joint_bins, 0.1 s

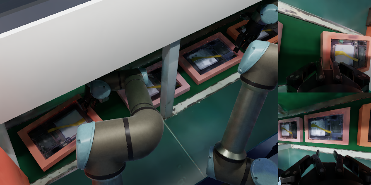R joints 38 -58 73 -90 -79 -233, 539 -599 161, 0 31 -95, 2 -95 -31, 57. L joints 69 -58 87 -110 -75 -31, 657 182 77, -5 31 -95, -16 94 31, 36. Camera -82 351 1275, 48 -29 -83, -51 -86 0

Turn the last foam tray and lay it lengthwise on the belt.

128 128 128 128 128 128 169 130 130 123 135 125 115 0
